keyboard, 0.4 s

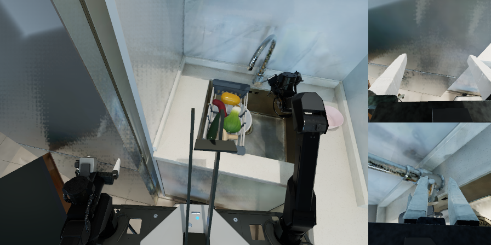R 441 791 738, 7 42 91, 59 72 -37, 31. L -275 718 278, 0 36 93, 100 5 -2, 101. Camera 866, 1 85 52, 100 -1 0

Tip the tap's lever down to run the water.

R> x1
